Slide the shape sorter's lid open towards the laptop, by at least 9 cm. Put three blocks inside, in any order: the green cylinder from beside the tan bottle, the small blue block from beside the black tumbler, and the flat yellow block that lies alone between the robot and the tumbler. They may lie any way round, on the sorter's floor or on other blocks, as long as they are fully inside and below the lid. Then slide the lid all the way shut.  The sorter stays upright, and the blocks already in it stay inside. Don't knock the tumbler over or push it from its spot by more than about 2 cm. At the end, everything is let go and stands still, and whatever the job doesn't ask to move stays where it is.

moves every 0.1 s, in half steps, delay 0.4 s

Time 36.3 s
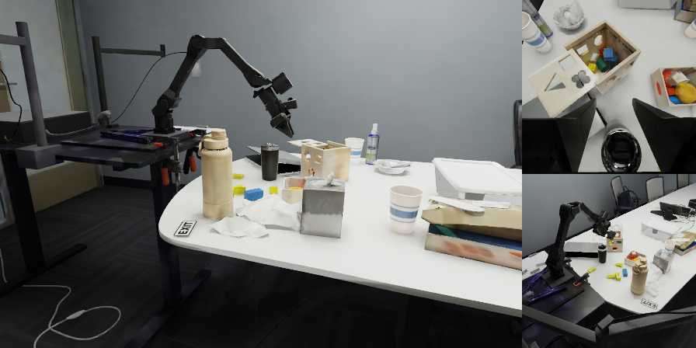C517 R527561584554584491482501402054

R373548517503508513500
R374550515504508511500
R379554513504508511500
R386556512503506513500
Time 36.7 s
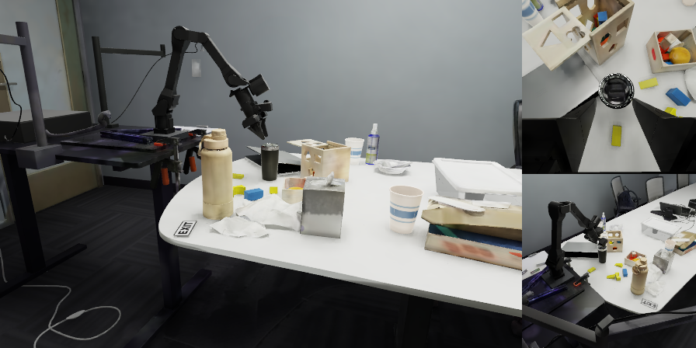C517 R498566587545589490477501403054

R429562507504506511500
R469568500502506510500
R499552497502504505500
R504536497
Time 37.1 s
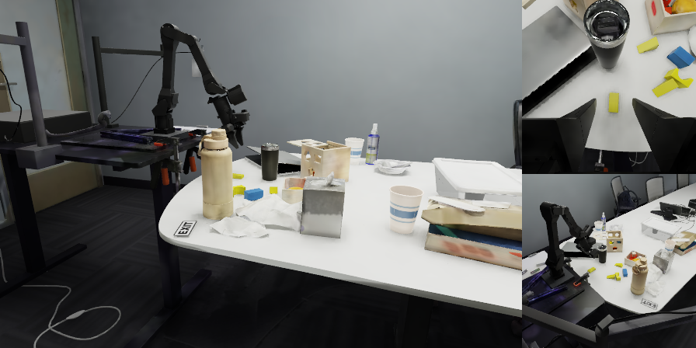C517 R476574590539592490472501404054

R503516499
R502504501
hold
hold
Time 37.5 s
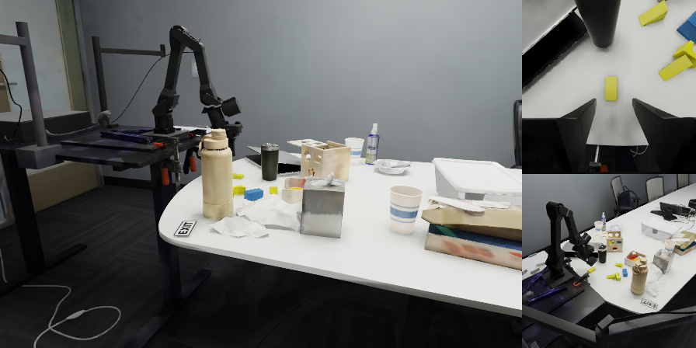C517 R470585590533594489469500405054

hold
hold
R505518498
R510534498500502500500
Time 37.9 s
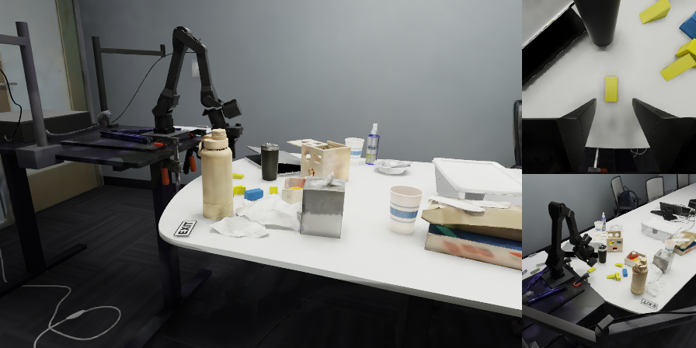C517 R470586590533594489469500405054

R519556498
R521572497
R517562497
R514546498
R508530497
R506522496
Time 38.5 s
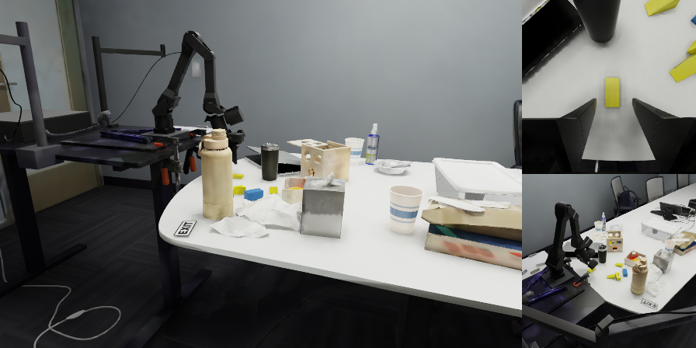C517 R473595590533594489468500405054

R504512497500502500461
R501504498500502500461
R500500500500500500475
R498502499499500502489
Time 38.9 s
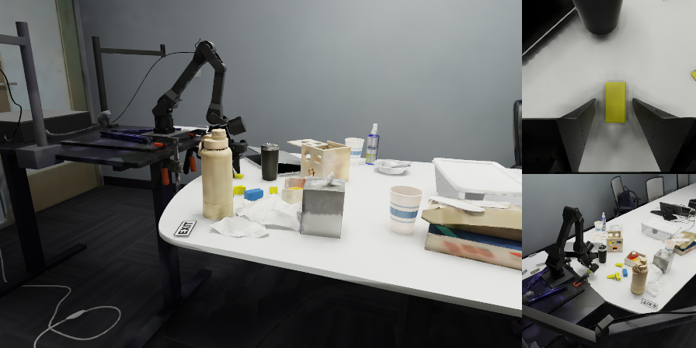C517 R475603590533594489468500405054

R498502499500500500490
R498500499502500501490
R495484502
R492470503
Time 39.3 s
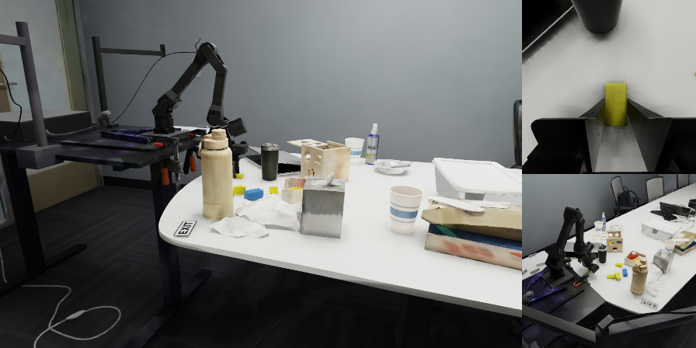C517 R476604590533594489468501405026

R481438506498500499490
R474412507499498497490
R478404509498494495490
R486406506498492490490
R520410501499490488490
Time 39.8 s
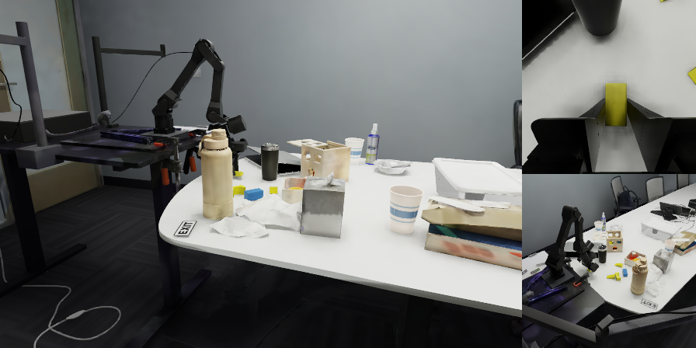C517 R474600590533594490468501405026

R551414497499490488490
R589416491497490487490
R607420487497490487490
R615424484498490486490
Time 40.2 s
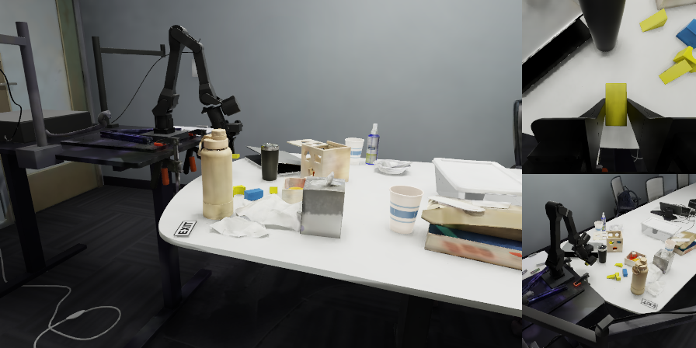C517 R471582591537592490471501404026

R611428484498490486490
R611438484497490487490
R615444486497488487490
R617458485498490486490
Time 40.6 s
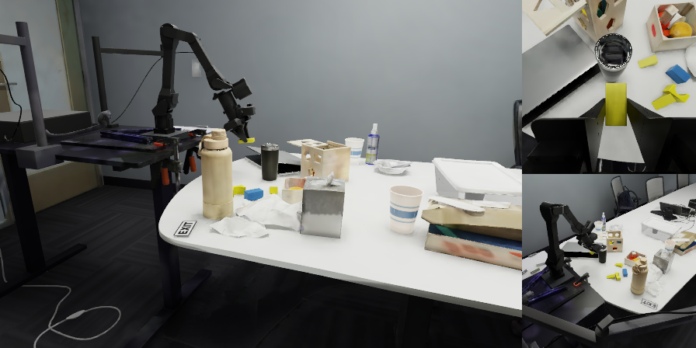C517 R489566589546588491478502402026

R617470485498490486490
R620486484497490487490
R620498484497490487490
R623512482497490487490
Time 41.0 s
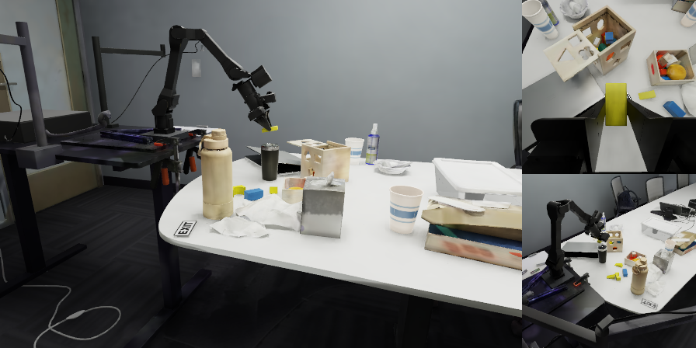C517 R513554586554584494486502401026

R625522483497490487490
R623526483497490487490
R618526483499490488490
R600520488499492488490
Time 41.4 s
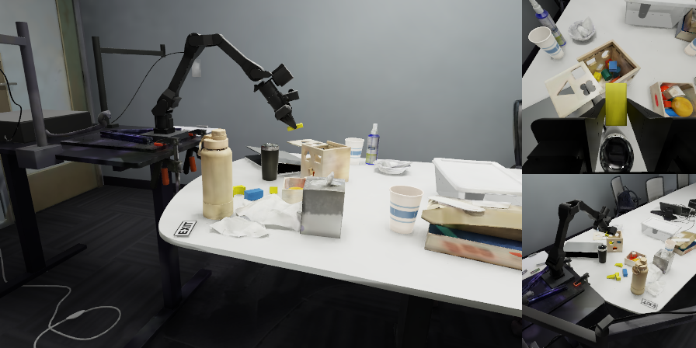C517 R540553583563578497493502400026

R580518489498494490490
R553512493498496495490
R534506495
R515502496
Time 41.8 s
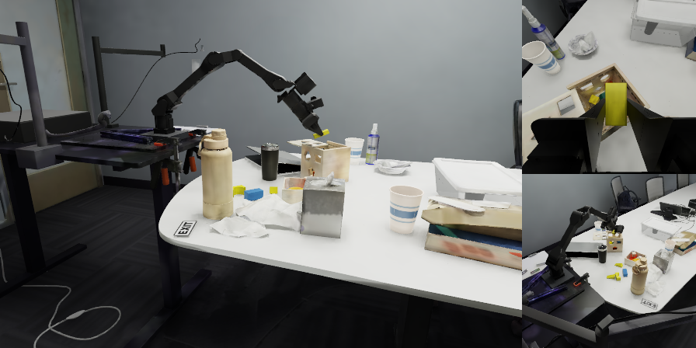C517 R561559580568573500499501400026

R504502497
hold
hold
hold
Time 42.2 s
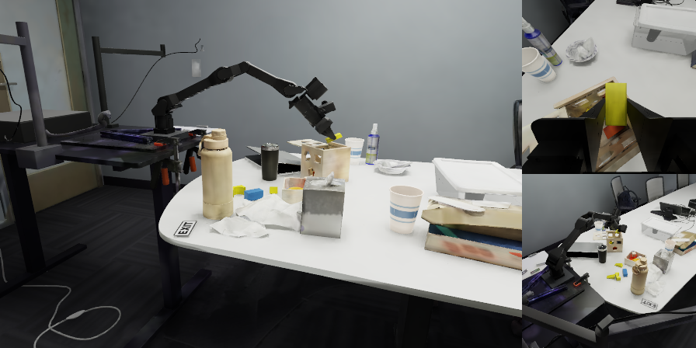C517 R571562578570571501501500400026

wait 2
R502510501
R501524503500498500490
R502542505
R504552506
R503548504501498503490
R501540503
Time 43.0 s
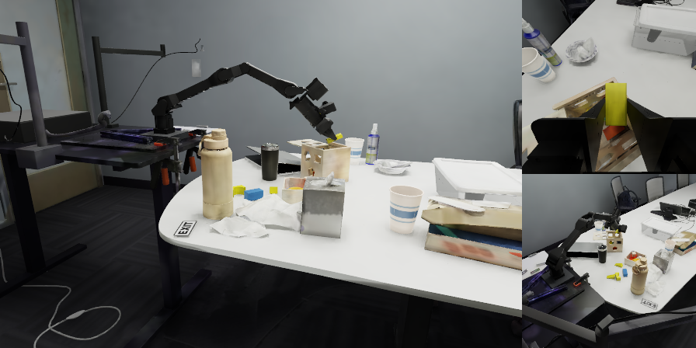C517 R571563578570571501502500400026

R502526501
R502520501499500502490
R500512500
hold
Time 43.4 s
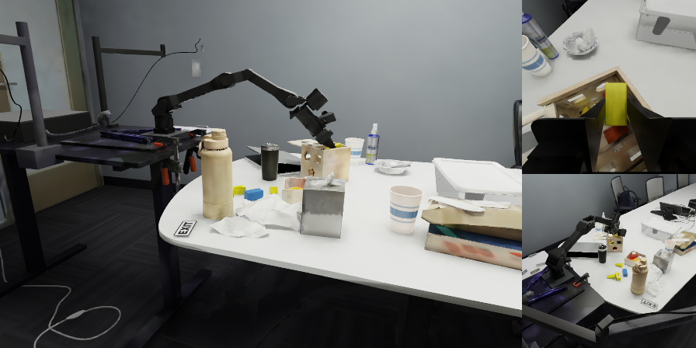C517 R571573580569572503503501400026

R500500500500500500514
R500500500500500500511
R500500500500500500508
hold
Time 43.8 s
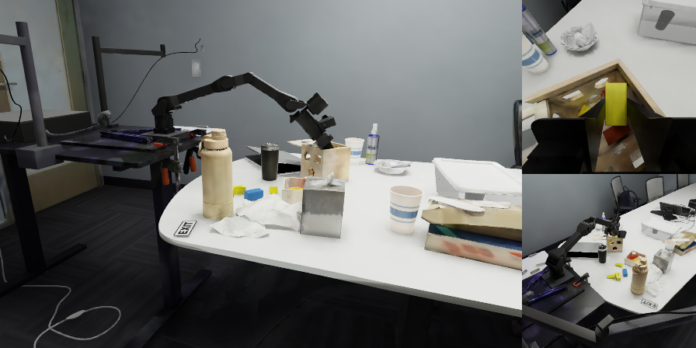C517 R571576580569573503503501400026

hold
hold
hold
hold
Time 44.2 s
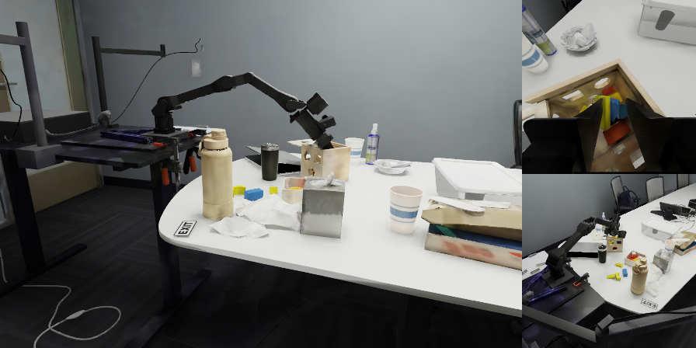C517 R571576580569573503503501400034

hold
hold
hold
R496486500
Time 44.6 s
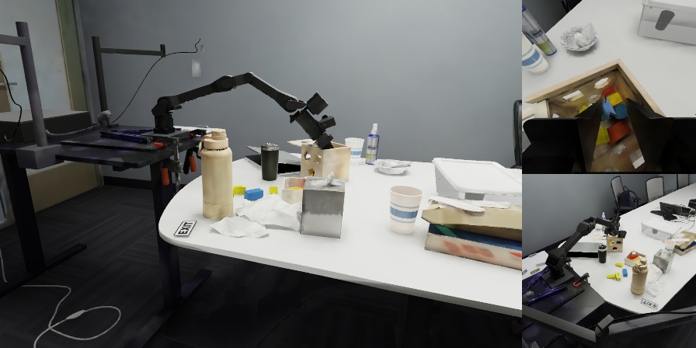C517 R571576580569573503503501400034

R491472500
R480454508501502498466
R470442519501500498466
R457464550501496498479
R451486574501492498500
R449504588501490498500
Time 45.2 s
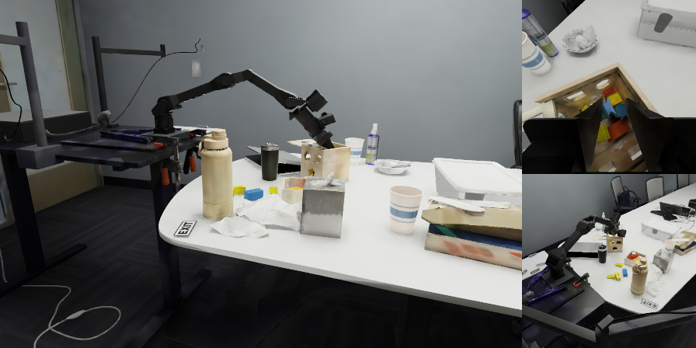C517 R570572580569572503503501400027

R450504582501488498500
R465512556499492497500
R478526536500496500500
R489532517
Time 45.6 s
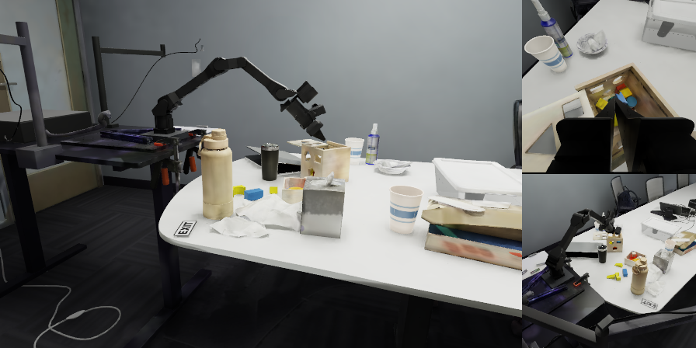C517 R562566591570571505507501400000

R496530504
R496526500
R496520500
R500516491
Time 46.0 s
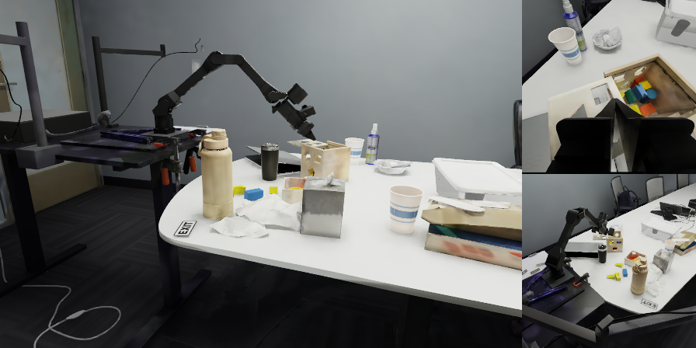C517 R555569601570571509512501401000

R506510487
R514510467
R523508454
R529508443
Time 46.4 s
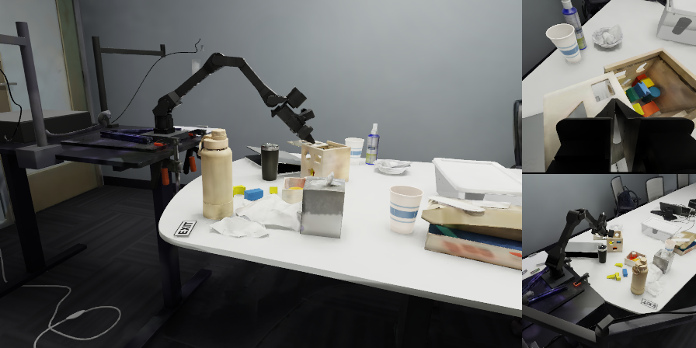C517 R555571601571570509511501401000

R531508439
R533508438
R532508437
R527508446
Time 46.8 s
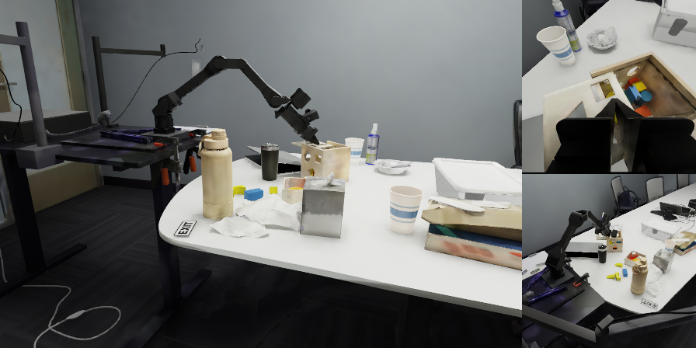C517 R560571594571569509511501401000

R523508455
R514508469
R508508479
R502508492
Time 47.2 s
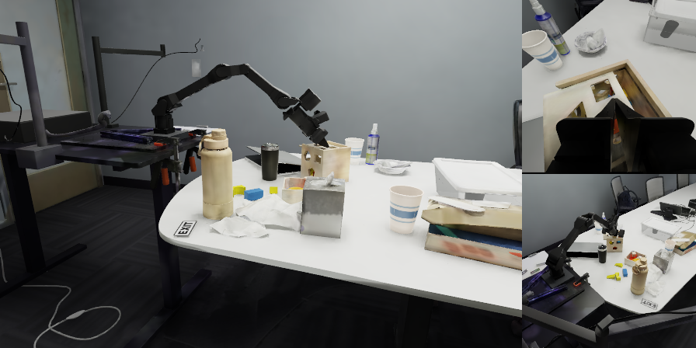C517 R567571581571570509511501401000

R499508497
R496496500
R496476498
R487452500499500502540
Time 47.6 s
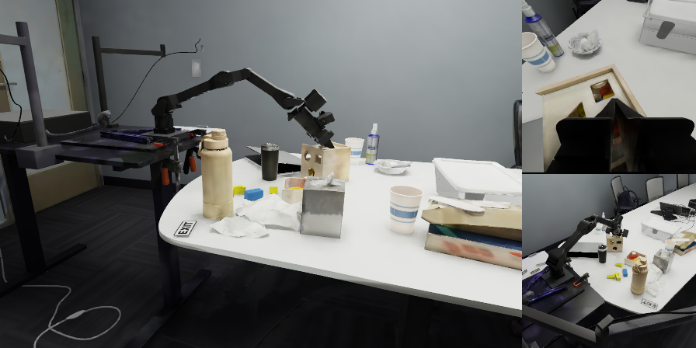C517 R570571576571570509512502401000

R479424503498498499540
R448422505498498499540
R420434507500500500540
R420452507502500501538
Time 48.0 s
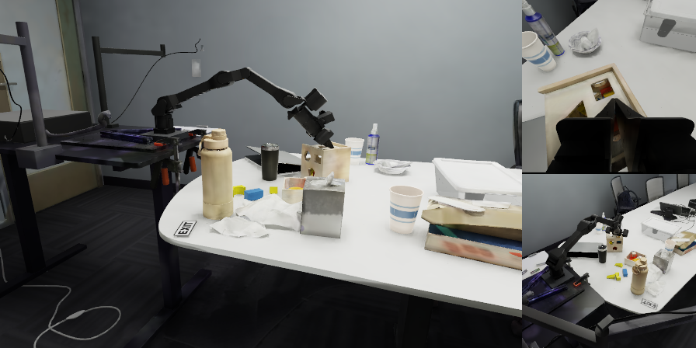C517 R569570576570571509511502401004

R432456506500500500528
R453470505500500500506
R469482504
R487492500
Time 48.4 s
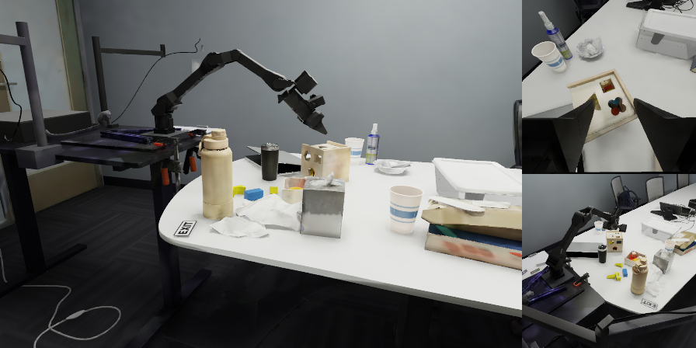C517 R558555577570571509512501401069

R497498501
hold
hold
hold
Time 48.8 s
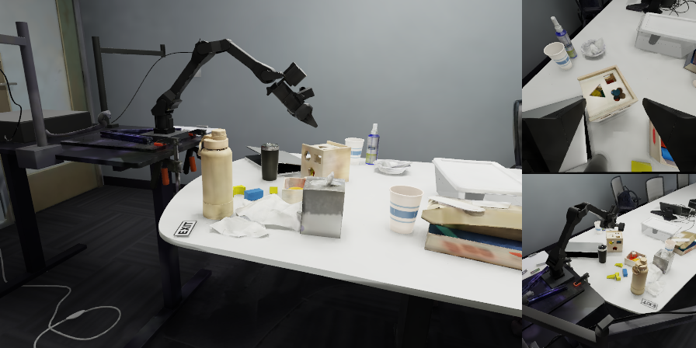C517 R550549578570571509512501401086

hold
hold
hold
hold
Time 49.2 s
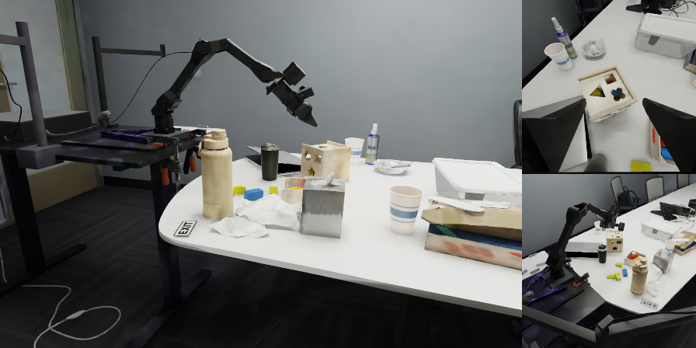C517 R549548578570570509512501401086

hold
hold
hold
hold
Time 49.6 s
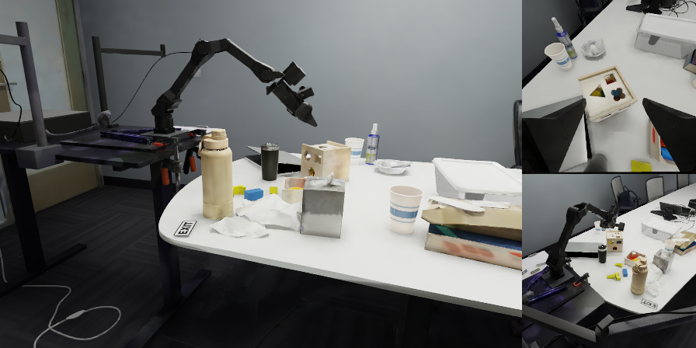C517 R550548578570570509512501401086

hold
hold
hold
hold
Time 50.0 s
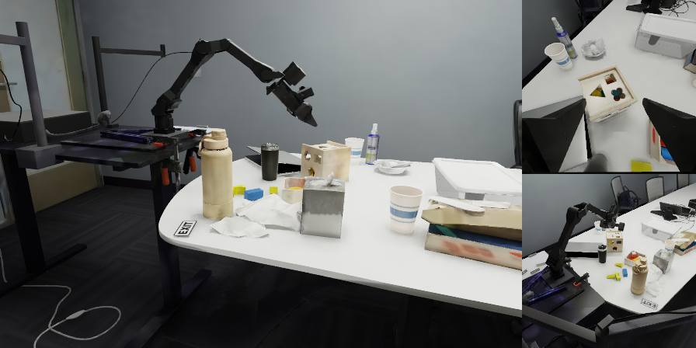C517 R550548578570570509512501401086

done
